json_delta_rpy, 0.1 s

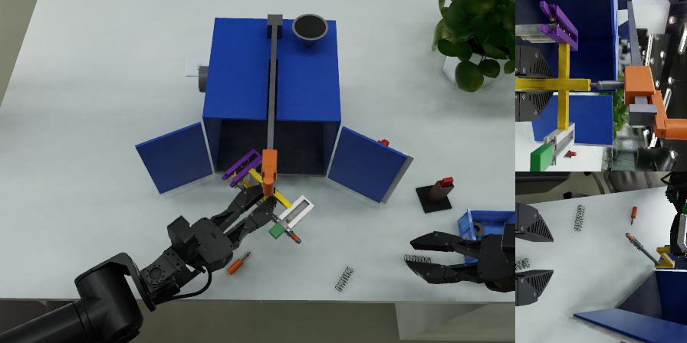R 399 -286 62, 27 73 -62, 93 -36 -2, 36. L 492 -2 136, 70 -71 -7, -71 -70 -1, 14. Camera 159 4 871, 46 2 -89, 1 -100 -1

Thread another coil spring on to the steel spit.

{"right": {"position": {"x": -4.2, "y": -22.5, "z": -2.8}, "rotation": {"roll": -3.2, "pitch": 0.8, "yaw": 6.2}, "grip": 0.33}, "left": {"grip": 0.00}}
